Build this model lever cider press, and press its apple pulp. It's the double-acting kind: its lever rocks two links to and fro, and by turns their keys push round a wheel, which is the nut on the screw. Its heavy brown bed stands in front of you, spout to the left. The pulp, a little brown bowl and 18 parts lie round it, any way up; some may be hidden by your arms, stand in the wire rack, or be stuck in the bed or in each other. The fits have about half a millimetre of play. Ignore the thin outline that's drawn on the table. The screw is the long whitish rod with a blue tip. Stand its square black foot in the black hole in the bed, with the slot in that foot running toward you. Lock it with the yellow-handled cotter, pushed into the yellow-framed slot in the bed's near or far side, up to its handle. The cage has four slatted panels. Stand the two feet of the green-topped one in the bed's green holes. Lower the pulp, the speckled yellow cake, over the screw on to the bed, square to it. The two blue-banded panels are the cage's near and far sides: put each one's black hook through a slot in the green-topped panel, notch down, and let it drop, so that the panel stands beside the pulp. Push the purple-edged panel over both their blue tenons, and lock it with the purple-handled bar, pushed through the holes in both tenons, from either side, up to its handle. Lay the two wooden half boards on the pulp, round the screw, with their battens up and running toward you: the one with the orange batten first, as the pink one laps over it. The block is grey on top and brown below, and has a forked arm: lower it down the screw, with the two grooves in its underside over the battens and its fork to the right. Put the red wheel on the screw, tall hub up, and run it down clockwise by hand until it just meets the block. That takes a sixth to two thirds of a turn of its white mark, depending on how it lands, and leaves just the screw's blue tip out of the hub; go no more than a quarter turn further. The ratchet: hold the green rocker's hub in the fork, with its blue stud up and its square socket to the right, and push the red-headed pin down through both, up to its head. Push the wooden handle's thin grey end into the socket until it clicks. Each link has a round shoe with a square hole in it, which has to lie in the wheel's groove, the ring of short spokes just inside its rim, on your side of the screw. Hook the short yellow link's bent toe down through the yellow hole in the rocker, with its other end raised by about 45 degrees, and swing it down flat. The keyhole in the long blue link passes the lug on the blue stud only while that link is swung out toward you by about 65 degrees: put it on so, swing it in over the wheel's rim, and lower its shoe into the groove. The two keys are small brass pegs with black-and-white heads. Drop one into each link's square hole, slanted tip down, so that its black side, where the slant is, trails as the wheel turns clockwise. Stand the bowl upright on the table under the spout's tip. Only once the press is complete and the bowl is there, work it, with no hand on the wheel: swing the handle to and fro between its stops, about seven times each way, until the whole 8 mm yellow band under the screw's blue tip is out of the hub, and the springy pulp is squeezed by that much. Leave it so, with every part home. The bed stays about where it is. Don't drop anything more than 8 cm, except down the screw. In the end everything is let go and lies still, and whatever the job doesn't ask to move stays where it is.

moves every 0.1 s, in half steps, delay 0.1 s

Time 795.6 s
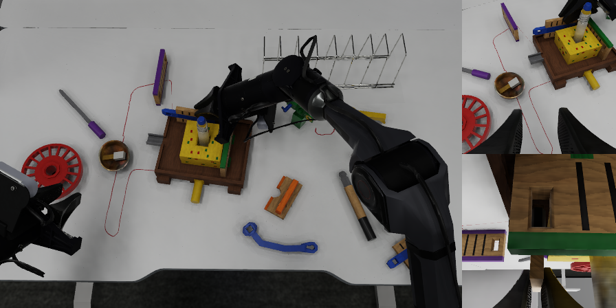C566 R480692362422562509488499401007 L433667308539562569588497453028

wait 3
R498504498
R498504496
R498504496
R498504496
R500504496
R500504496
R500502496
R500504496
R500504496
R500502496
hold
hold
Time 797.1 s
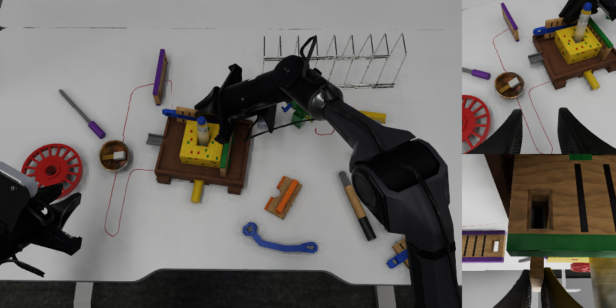C566 R480693362423563509487498401007 L433667308539562569588497453028

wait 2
R502498500
R506498500
R510500500
R512500499
R516500499
R520500501
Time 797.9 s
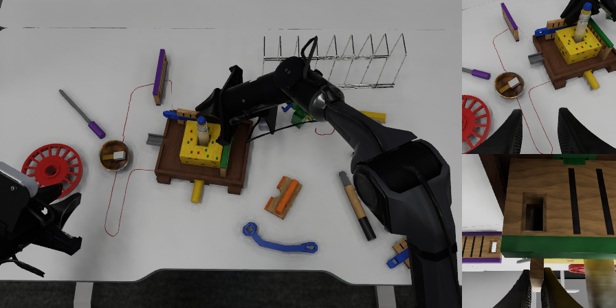C566 R481693361423563508488499401007 L433667308539562569588497453028

R518500501
R520502501
R522504499
R520504499
R520502499
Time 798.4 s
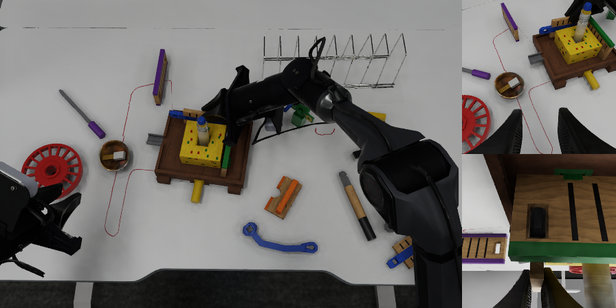C566 R485693361423563509487499401007 L433667308539562569588497453028

R520500497
R518500497
R512500499
R508500500
R506498500
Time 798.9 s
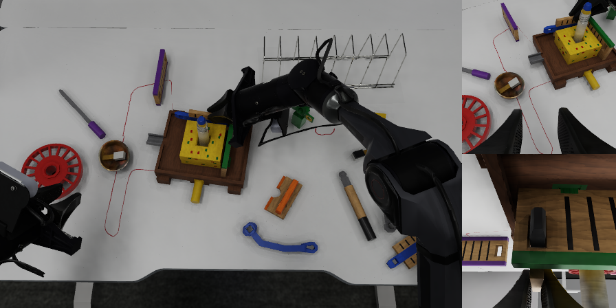C566 R487693361423563510487499401007 L433667308539562569588497453028

R506500500
R504504500
R502508500
R500510500498500498493
R498512500
R496514500498500492493
R494514502497500486493
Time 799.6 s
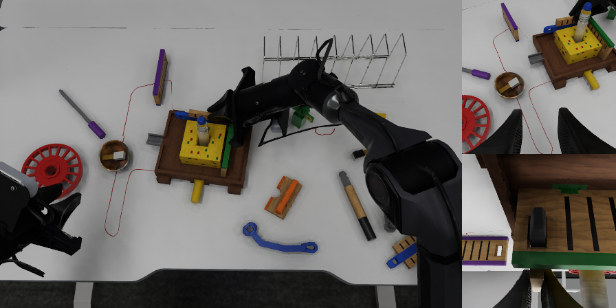C566 R487693361423563510487499401007 L433667308539562569588497453028

R496520502495500486493
R500526500496500490493
R502528496496500492493
R504530496496498494493
R504534494496498494493
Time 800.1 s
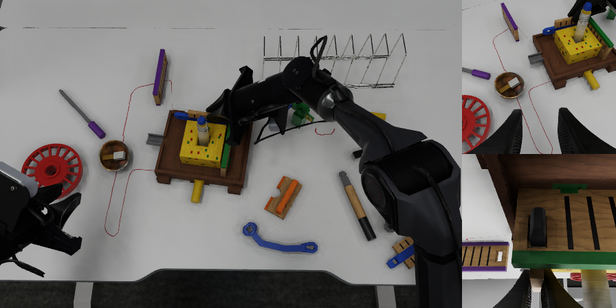C566 R486694361426567509486499401007 L433667308539562569588497453028

R504536494494498494493
R506534494494498494493
R506534494496498494493
R504524496496498494493
R502518498498498496493
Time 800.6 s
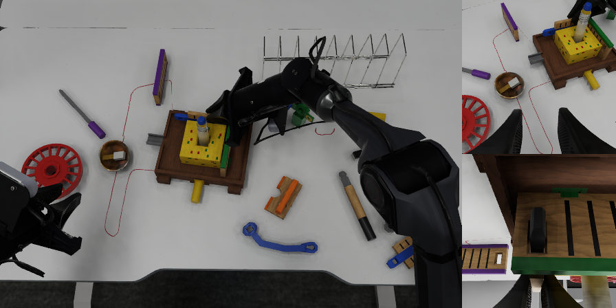C566 R486695361426567509487499401007 L433667308539562569588497453028

R502516498
R502510500
R500506502500498498493
R500504502
R500504500
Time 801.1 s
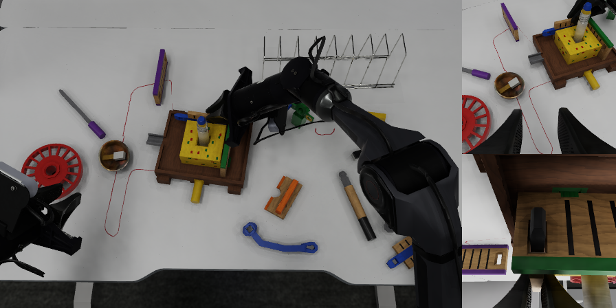C566 R486695361427567509487499401008 L433667308539562569588497453028

R500506500
R500506500
R500506500
R500506500
R500506500
R500506500
R500506500
R500504500
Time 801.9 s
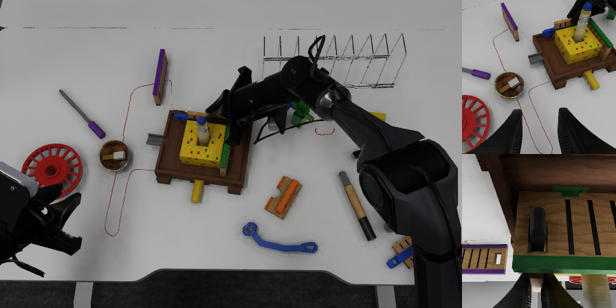C566 R486694361427568508488499401008 L433667308539562569588497453028

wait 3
R504500500500502502493
R506498500
R506496500500500504493
R506494498500500506493
R510490498500502510493
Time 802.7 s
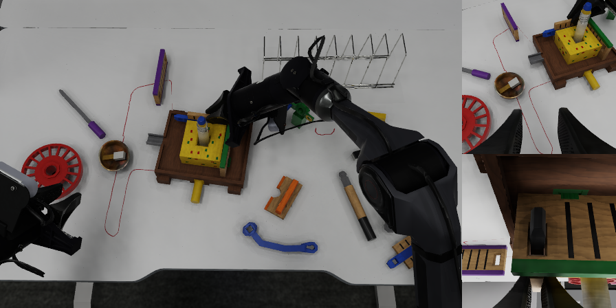C566 R486695361427568508488499401008 L433667308539562569588497453028

R512488497501502512493
R510488498500502510493
R508490498500502506493
R508490498
R506490498
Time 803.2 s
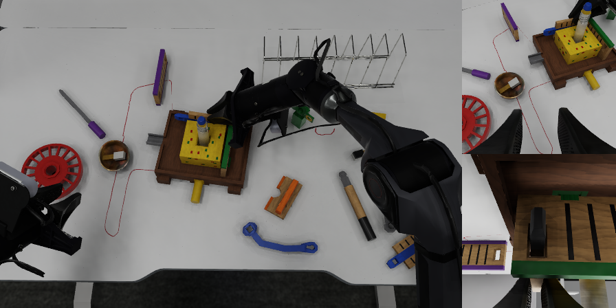C566 R487694361423564508488499401008 L433667308539562569588497453028

R504494498
R502500498
R500504498
R498506498498500498493
R496508500498502492493
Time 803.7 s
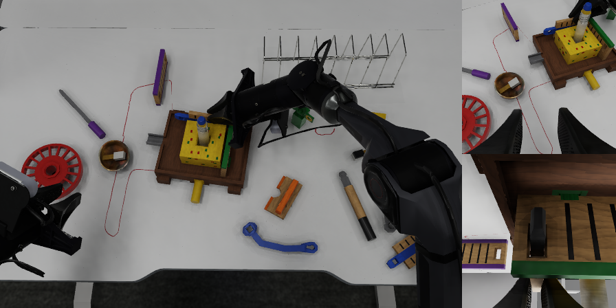C566 R487694361423563509488499401008 L433667308539562569588497453028

R492508500497502486493
R496514500495500486493
R500520498496500490493
R500520494496498494493
R502524492496498496493
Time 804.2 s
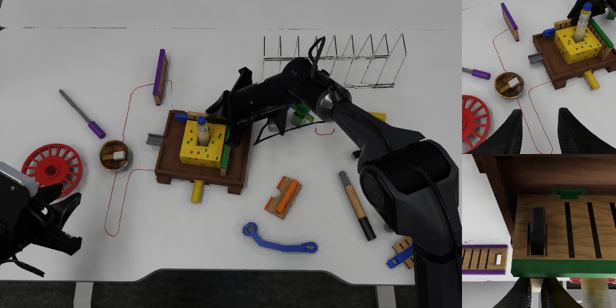C566 R486695361427567509487499401008 L433667308539562569588497453028

R502530492494498494493
R504530492494498494493
R504530490494498494493
R502528490496498496493
R502522492
R500516494
R500514494498498498493
R498508496
R498504498500498500493
R498502498
R498504498
R498504498
R498504498
R498504498
R498504498
R498504498
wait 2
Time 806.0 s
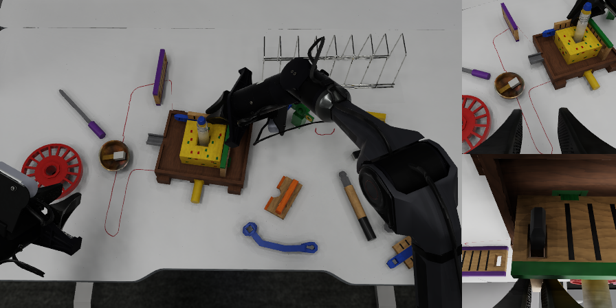C566 R486695361427568509487498401008 L433667308539562569588497453028

hold
R498502498500500500515
R498502498500500500515
R500502500500500500510
hold
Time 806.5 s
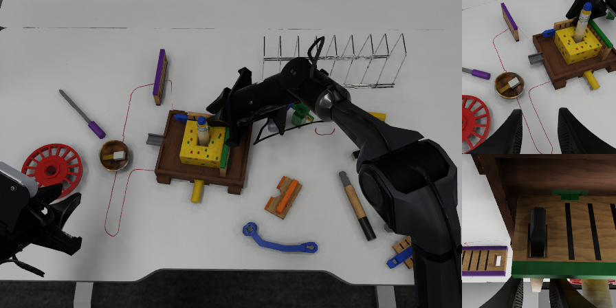C566 R486695361427568509487498401021 L433667308539562569588497453028

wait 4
R516488497
R532472497
R548462494502500498500
R560452495
R574460499510498492500
R584474498513496485500
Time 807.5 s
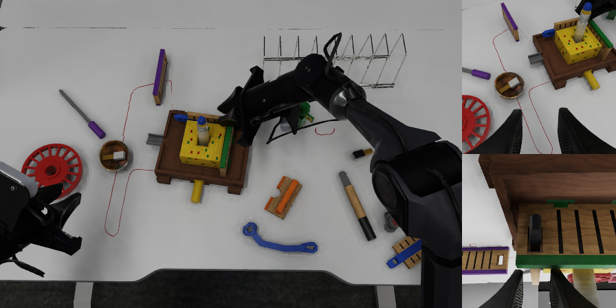C566 R493692360428569508487498401021 L433667308539562569588497453028

R588486498513494483500
R590494494513494481500
R590498492513492481500
R590500490515492479500
R566496495513494485500
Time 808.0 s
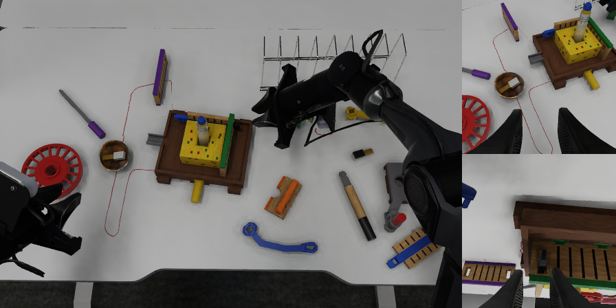C566 R513692358437577510492506401021 L433667308539562569588497453028

R568496491511492483500
R574498491513492481500
R587500486513492479500
R568498491511494485500
R568496489511492485500
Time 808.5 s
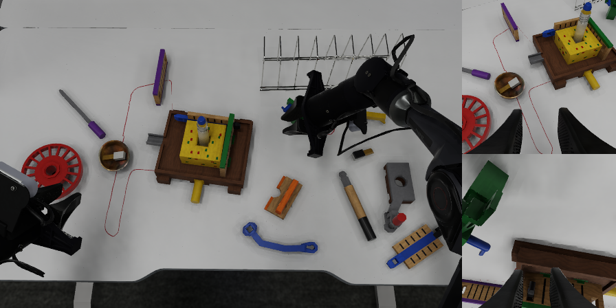C566 R525694355444583510498510401021 L433667308539562569588497453028

R573498485513492481500
R583500478513490479500
R565496487511492483500
R567496485511492483500
R571498479511490481500
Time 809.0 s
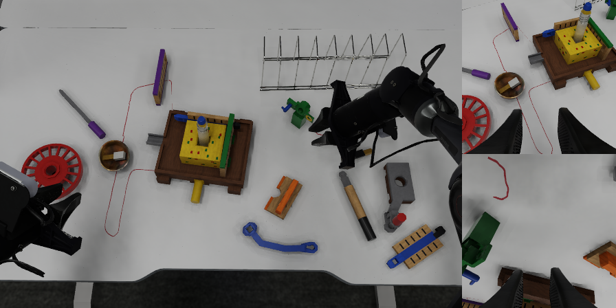C566 R539695350453588509506513401021 L433667308539562569588497453028

R583500472511488479500
R565498481509492484500
R563498479509492484500
R567500471509490482500
R576500464509488480500
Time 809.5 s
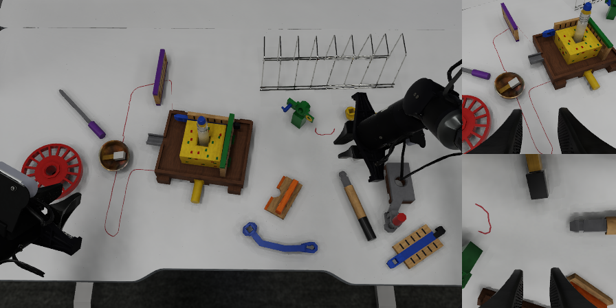C566 R551697343461592507515514402021 L433667308539562569588497453028

R563498475507490482500
R561498473507488484500
R564500465507486482500
R572502455505484480500
R557498467505488484500
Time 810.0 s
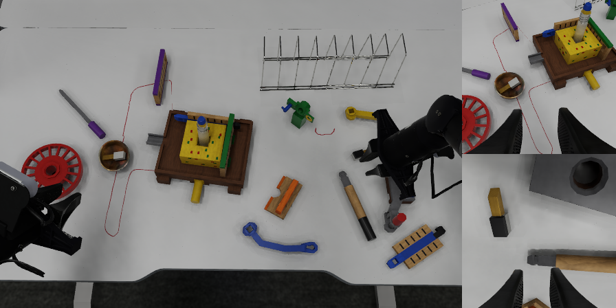C566 R565699333472596504526512404021 L433667308539562569588497453028

R554498465505488484500
R558500457505486482500
R566502449503484480500
R552500464503488484500
R550500460503486484500
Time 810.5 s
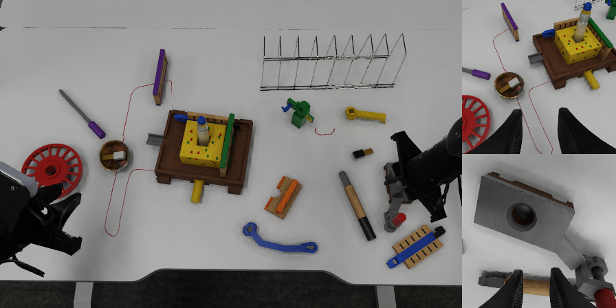C566 R576700322481598500536507407021 L433667308539562569588497453028

R552500452501484484500
R556502445501482482500
R546500458501486486500
R538500464501486488500
R535498468501488488500
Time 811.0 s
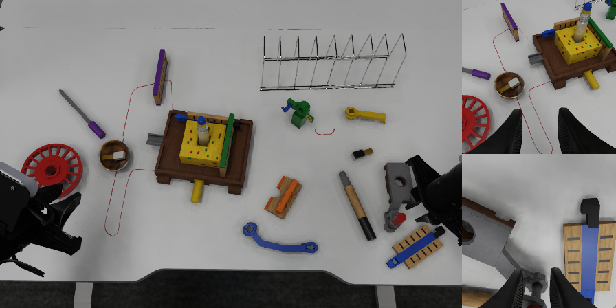C566 R584701311489599496545501411021 L433667308539562569588497453028

R531498471502488490500
R527498475504490490500
R523498481504492492500
R519498485504492492500
R518496489504494492500
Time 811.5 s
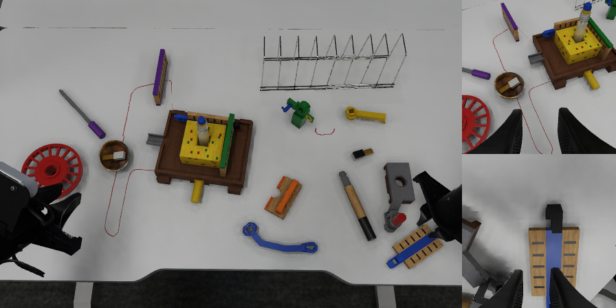C566 R587702304493599493550497414021 L433667308539562569588497453028

R518496491506494494500
R518496491506496494500
R516498491504494494500
R514496497504496494500
R512496501506496496500
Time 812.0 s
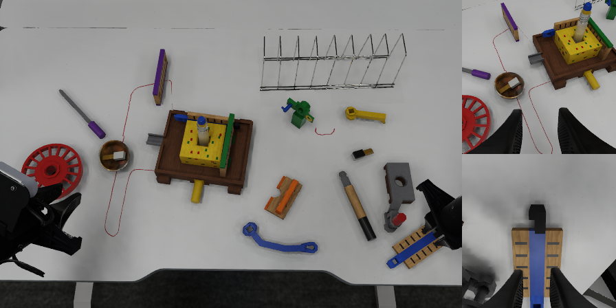C566 R589702302495600492553496415021 L433667308539562569588497453028

R510496506506498496500
R508496506506498496500
R506496506506500496500
R506496508506500496500
R506496506
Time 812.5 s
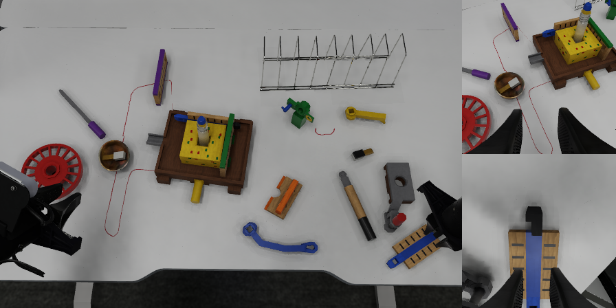C566 R590702301496600493554496416021 L433667308539562569588497453028

R504496504
hold
hold
hold
hold
R500500500500500500540
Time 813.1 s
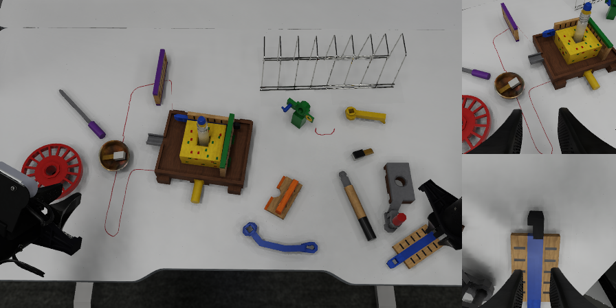C566 R590702302497600494554496416021 L433667308539562569588497453028

R500500500500500500540
R500500500500500500539
R500500500500500500520
R500500500500500500508
hold
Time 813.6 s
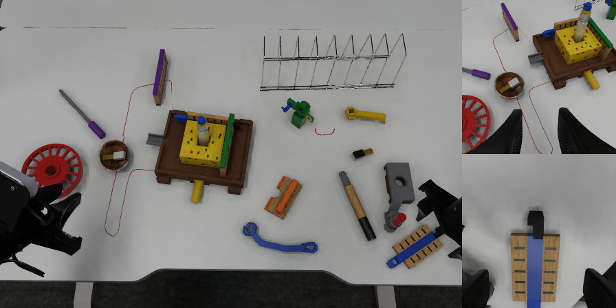C566 R590702302497600494554496416074 L433667308539562569588497453028

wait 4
R500520502
R500536504
R500544506502500500500
R498534502
R498528500
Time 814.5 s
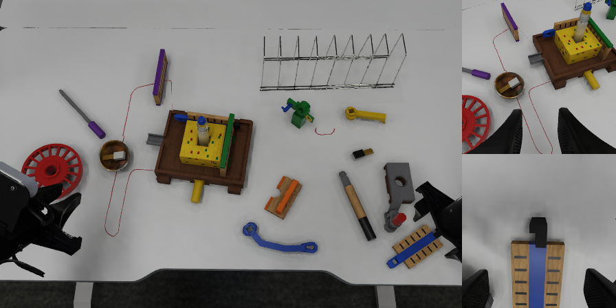C566 R591706303498600496554498416075 L433667308539562569588497453028

R500526498
R500528498
R500522498
R498520498
R498520496
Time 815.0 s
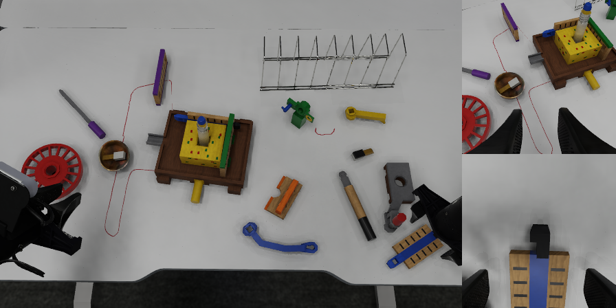C566 R591710303498600497554498416075 L433667308539562569588497453028

R498524496
R498526496
R498520496
R498512496
R498508496
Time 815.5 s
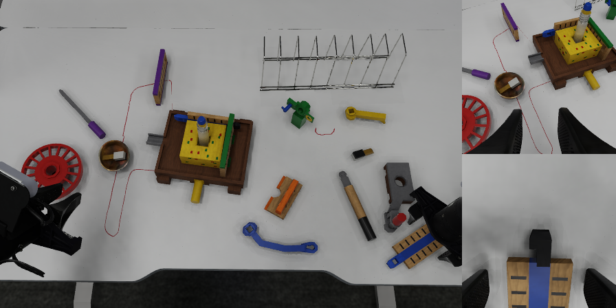C566 R591713303498600497554498416075 L433667308539562569588497453028

R498508496
R498508494
R498508496
R498506496
hold
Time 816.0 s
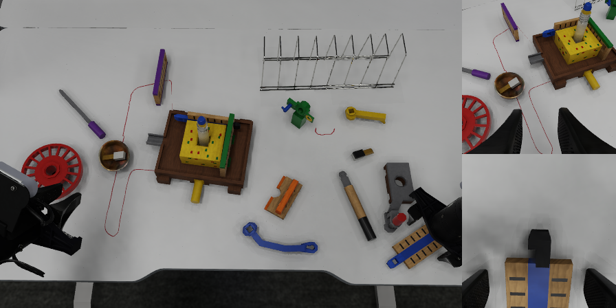C566 R591713303498600496554498416075 L433667308539562569588497453028

hold
hold
hold
R500500500500500500460 L499508520492490490506
R500500500500500500460 L498516538485480483506
R500500500500500500460 L497520556481470477500
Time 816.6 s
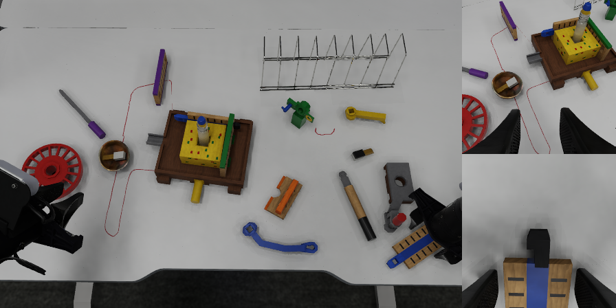C566 R591714303498600495554497416049 L434669309540563567589490456033

R500500500500500500460 L497520564481464477500
R500484500500500500460 L507522572483462477500
R500468500500500500460 L515524575483460479500
R500460502 L527524575487462481500
R500458504 L537522574491464480500
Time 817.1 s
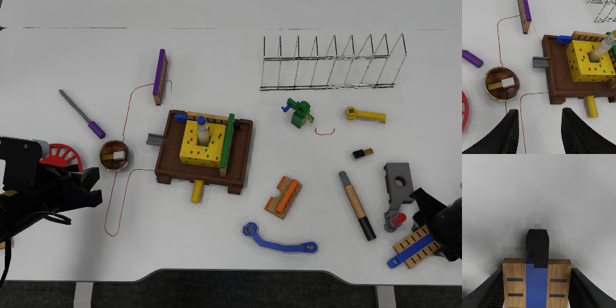C566 R591711302498600495554497416049 L439676321534568565594469483033

R500466506 L533516561495472484500
R500470508 L542512552501474486500
R503470512504500500490 L554512550503476484500
R503468516506500500490 L564512551505474482500
R503470520508500498490 L570510545507478482500
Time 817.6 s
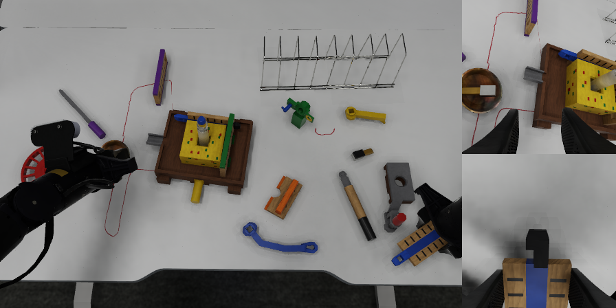C566 R591707303498600496554497416049 L450683330530567568591458502033

R503472522510500498490 L574506537509478480500
R503474522510500498490 L578504532511480477500
R503478518508500500490 L555498526509486484500
R503478518508500500490 L559494517511490483500
R503476520508500500490 L571494511513494481500
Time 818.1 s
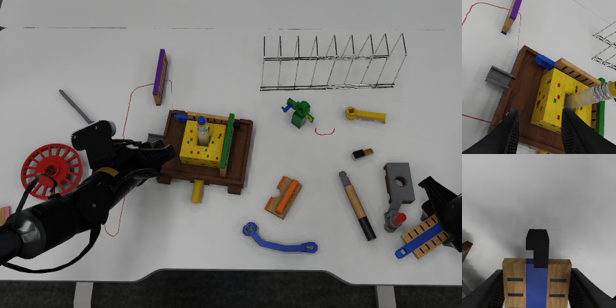C566 R592704306500600499554500416049 L464687335529563572584448512033

R503472524510500498490 L584496508515492477500
R501476520508500498490 L562492509513494483500
R501476518508500500490 L562488503513496481500
R501474520510500500490 L570488495513498479500
R501472522510500500490 L584492488513498473500
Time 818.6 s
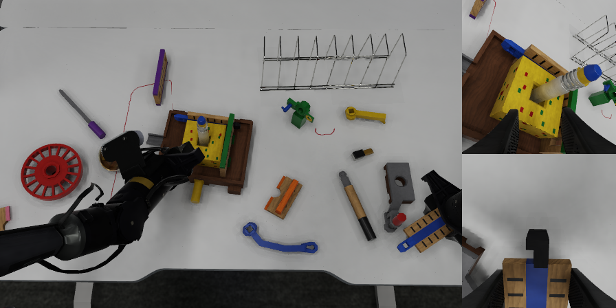C566 R593702308501600503554502416049 L478689334532556577577438513033

R501476518508500500490 L564488493511500481500
R501476518508500500490 L564486489513502479500
R501474520510500498490 L571486481513504477500
R501470522510500498490 L583486472513504471500
R501474518508502500490 L563484481511504477500
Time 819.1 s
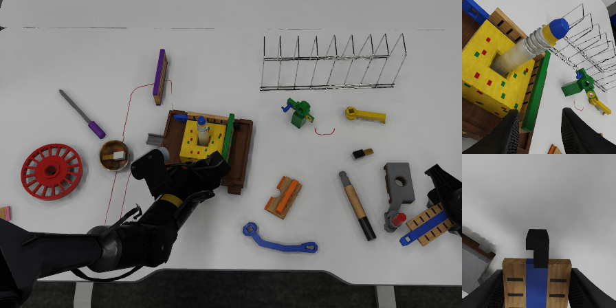C566 R594699311502600507554505416049 L492690330539547579567427511033

R501474518508502500490 L561484475511506477500
R501472520510502500490 L567484467511508473500
R501470522510500500490 L578484456511510469500
R499474518508500500490 L561482469509508478500
R501470520510502500490 L535482486507504486500
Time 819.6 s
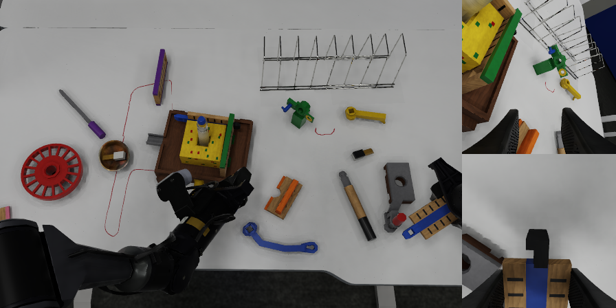C566 R595697314504599511553507416049 L507690322549536579554416506033

R501466524512502497490 L516482499508502494500
R503460528514502497490 L510484502506502496500
R503456528516502497490 L510484502506502496500
R501456528516500497490 L510486502504502496500
R501456528516500497490 L508488502
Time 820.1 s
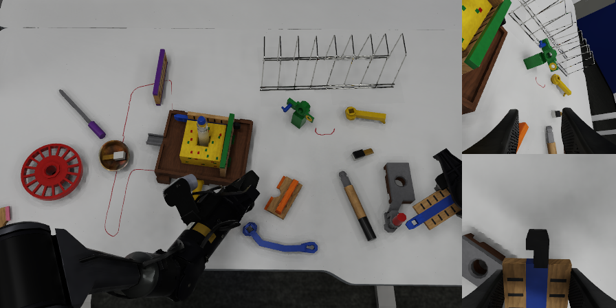C566 R596692317506598516553511416049 L508689322550534580552415504033

R501456528516500497490 L506492500
R501454528516502497490 L502494500
R501454528516502497490
R501452528516502497490
R501452528516500499490
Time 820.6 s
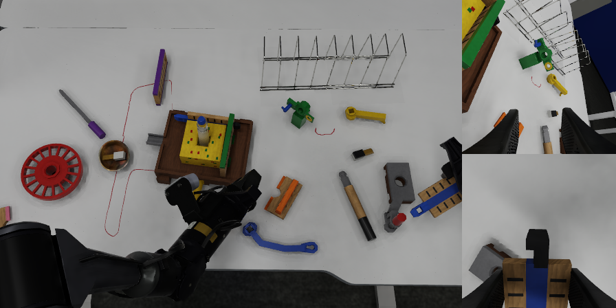C566 R598687321508597524553516417049 L509688322551533580551414503033

R499452528516500499490
R498442536518502499490
R498430544522502499490
R492420552526504501490
R487414557528504505490
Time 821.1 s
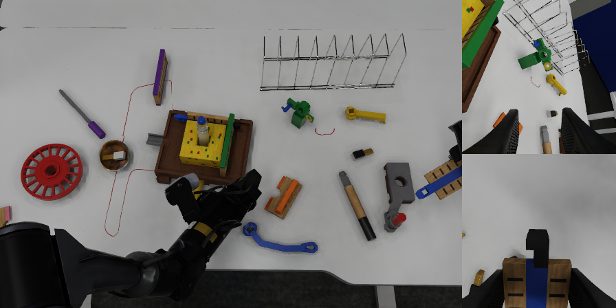C566 R599677329511593535552525418049 L509688322551533580551414503033

R483412559528506507490
R486432543522504505490
R476434541520504509490
R466432548521504515490
R459422558525504519490
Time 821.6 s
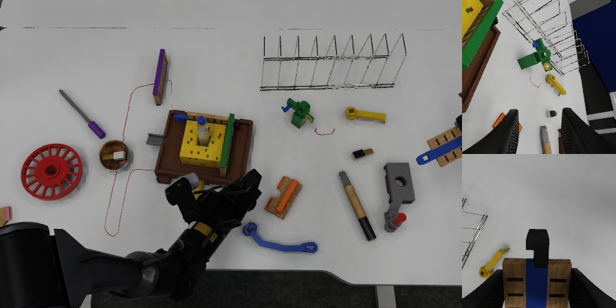C566 R597666338509588546548537420049 L509688322551533580551414503033

R468442544519504515490
R458456540513504519490
R444462543511504526490
R434460547511504530490
R422468546508506536490
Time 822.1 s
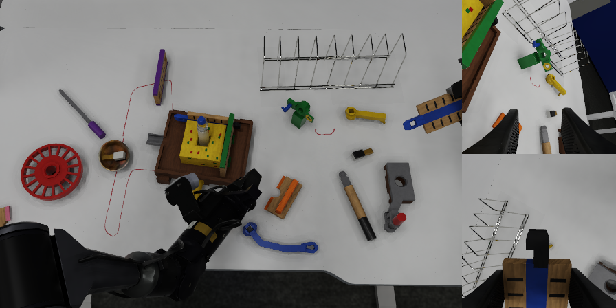C566 R589656347501583555540551423049 L509688322551533580551414503033

R414478540504506538490
R423486530502504534490
R421494522496504534490
R417502518492504536490
R425502513491504532490
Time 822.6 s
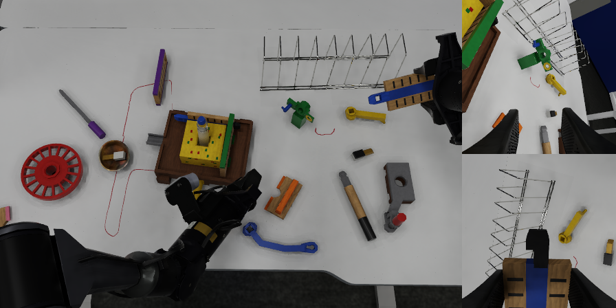C566 R573655354483582555522557421049 L509688322551533580551414503033

R422510508489504533490
R418514504486504535490
R426512503487502531490
R426516497483504529490
R422520494481504529490
